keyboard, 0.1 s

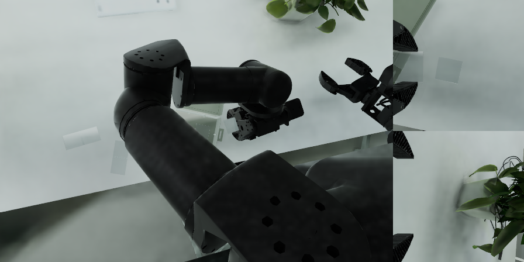R 606 769 245, -36 59 72, 89 1 45, 105. L 260 781 37, 0 100 0, 33 0 -94, 46. Camera 857, 17 98 2, 99 -17 0

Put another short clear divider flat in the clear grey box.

L> a7 s2 q7 x10
